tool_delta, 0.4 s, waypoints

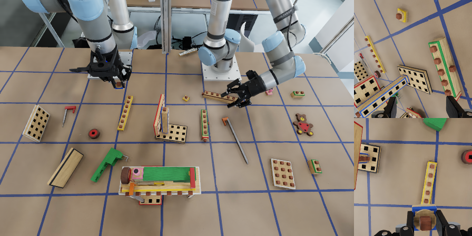R -211 518 448, 0 100 0, -100 0 -9, 31. L 260 637 465, -78 61 -14, 62 70 -36, 66. Camera 809, 4 87 50, 100 -4 0

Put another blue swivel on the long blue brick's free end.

R572359502500500521469 L545515493482501445499
